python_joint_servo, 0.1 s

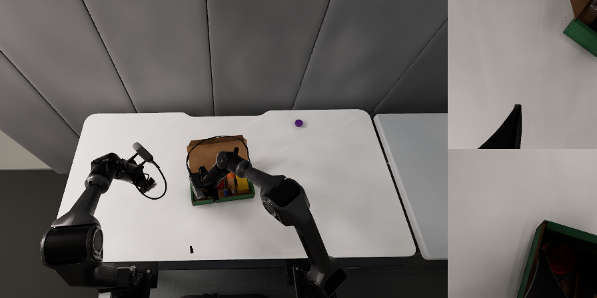R joints 37 136 -97 37 52 -99, 306 90 42, -22 49 -84, 91 41 0, 38. L joints 5 87 -56 -20 46 61, 325 271 151, 24 -23 -94, -69 -73 0, 76. Camera -46 5 1025, 49 -1 -87, 0 -100 1
right.servo_j([0.653, 2.374, -1.693, 0.642, 0.916, -1.725])
right.gripper.move(0.038)
left.servo_j([0.094, 1.519, -0.976, -0.355, 0.810, 1.064])
left.gripper.move(0.076)

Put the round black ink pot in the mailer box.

right.servo_j([0.646, 2.374, -1.686, 0.641, 0.904, -1.724])
right.gripper.move(0.026)
